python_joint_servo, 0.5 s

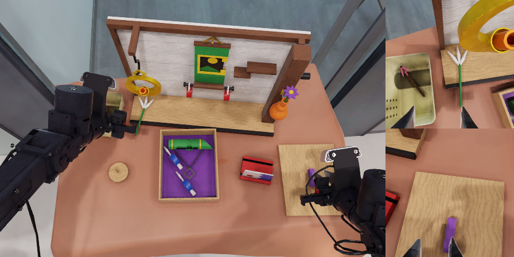R joints -4 63 21 -4 -11 -7, 282 -297 93, 64 12 -75, 13 -99 -5, 25. L joints -16 96 63 -14 -1 0, 432 180 148, 61 -16 -78, -27 -96 -1, 38. Camera 126 -3 813, 37 0 -93, -3 -100 -1
right.servo_j([-0.075, 1.103, 0.358, -0.071, -0.184, -0.121])
right.gripper.move(0.025)
left.servo_j([-0.273, 1.676, 1.094, -0.247, -0.020, 0.002])
left.gripper.move(0.038)

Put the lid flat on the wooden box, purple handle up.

right.servo_j([-0.004, 1.213, 0.387, -0.105, -0.044, -0.021])
right.gripper.move(0.026)
left.gripper.move(0.039)
